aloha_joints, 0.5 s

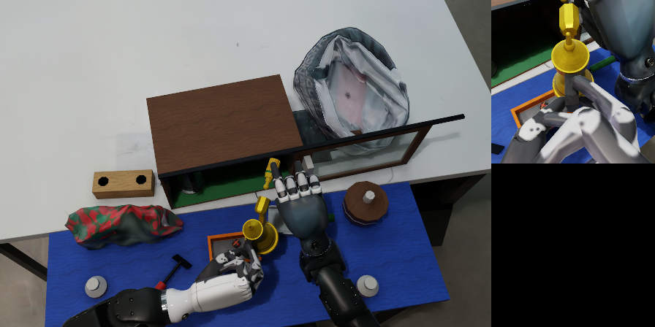R joints -26 -3 17 14 -94 11 -50, 509 -55 227, 73 68 0, -20 21 96, 17, tips -74 91 151, -80 132 160, -83 101 130, -110 121 131, -97 103 84. L joints -42 43 -59 -24 118 -2 16, 373 6 173, 67 -46 -58, -51 -86 9, 12, tips 65 102 153, 68 139 158, 74 111 130, 101 133 132, 88 112 84. Camera 140 38 957, 46 -5 -89, -11 -99 0
[-0.728, 0.757, -1.036, -0.422, 2.063, -0.037, 0.287, 0.14, 0.065, 0.102, 0.153, 0.068, 0.139, 0.158, 0.074, 0.111, 0.130, 0.101, 0.133, 0.132, 0.088, 0.112, 0.084, -0.454, -0.046, 0.289, 0.249, -1.644, 0.197, -0.867, 0.21, -0.074, 0.091, 0.151, -0.080, 0.132, 0.160, -0.083, 0.101, 0.130, -0.110, 0.121, 0.131, -0.097, 0.103, 0.084]

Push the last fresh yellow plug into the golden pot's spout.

[-0.728, 0.757, -1.036, -0.422, 2.063, -0.037, 0.287, 0.00, 0.065, 0.102, 0.153, 0.068, 0.138, 0.157, 0.074, 0.111, 0.130, 0.101, 0.133, 0.132, 0.088, 0.112, 0.084, -0.435, -0.044, 0.289, 0.224, -1.665, 0.202, -0.863, 0.00, -0.074, 0.090, 0.151, -0.080, 0.132, 0.160, -0.083, 0.101, 0.130, -0.110, 0.121, 0.131, -0.097, 0.103, 0.084]
